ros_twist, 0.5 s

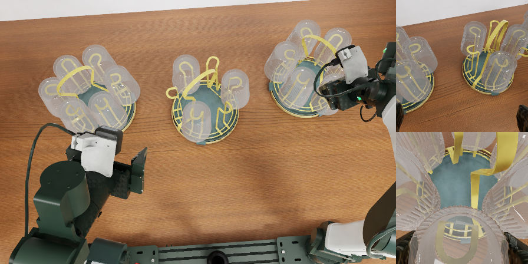R 381 -317 163, 56 19 -80, 35 -94 2, 68. L 210 179 303, 82 -29 -50, -33 -94 1, 93. Camera 15 32 903, 34 0 -94, -6 -100 -2

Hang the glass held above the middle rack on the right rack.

right_twist: {linear: {x: -0.001, y: -0.001, z: 0.000}, angular: {x: 0.00, y: 0.00, z: 0.00}}
right_gripper: {position: 0.027}
left_twist: {linear: {x: 0.000, y: 0.000, z: 0.000}, angular: {x: 0.00, y: 0.00, z: 0.00}}
left_gripper: {position: 0.093}
